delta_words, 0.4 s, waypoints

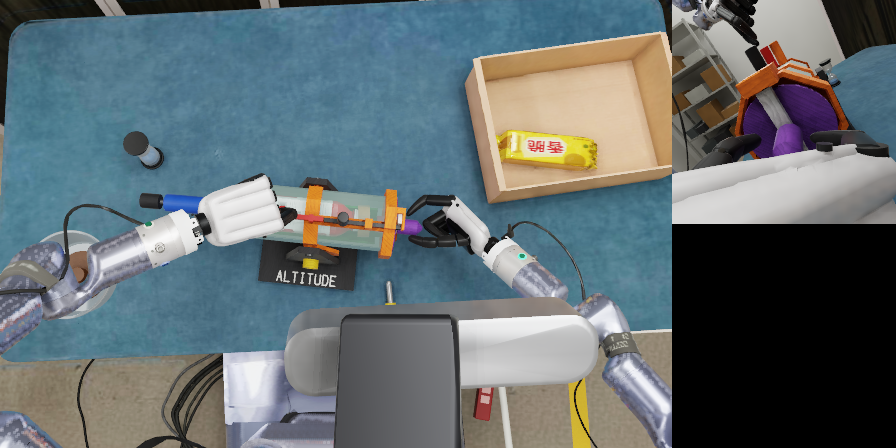R 132 981 166, -100 -3 4, 2 49 87, 43, tips -32 74 149, -33 130 147, -39 82 103, -49 85 83, -67 89 77. L -110 868 166, 18 98 2, 97 -18 17, 37, tips 39 76 143, 44 127 140, 48 81 97, 58 84 76, 74 85 68. Camera 1124, 0 99 17, 100 0 0

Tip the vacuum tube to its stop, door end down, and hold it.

R right 37 down 2 near 5 tipaway 2 ccw 2 tipright 2t500500500i500500500m500500500 L left 45 down 11 away 29 tipaway 1 cw 1 tipleft 1 open 11t500499501i500502500l500500500
